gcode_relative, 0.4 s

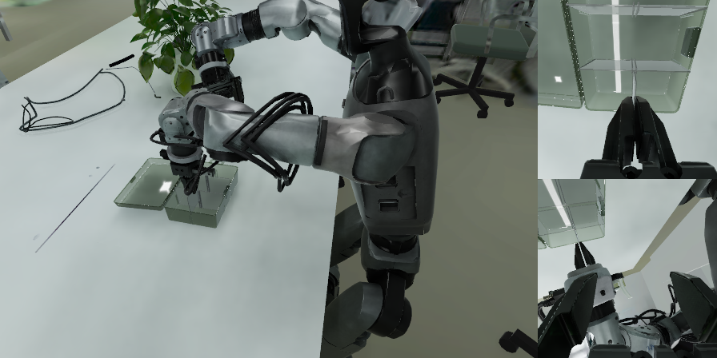R 297 -66 187, -39 63 -67, -92 -19 35, 65. L 332 49 78, 1 -4 -100, -100 -2 -1, 1. Camera 48 526 563, 19 -73 -65, -97 -25 0

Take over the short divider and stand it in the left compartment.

T1 G91 G1 X0.0 Y0.0 Z0.0 A0.0 B0.0 C0.0 S66.1
T2 G91 G1 X-0.1 Y0.0 Z-5.2 A0.0 B0.0 C0.0 S0.0
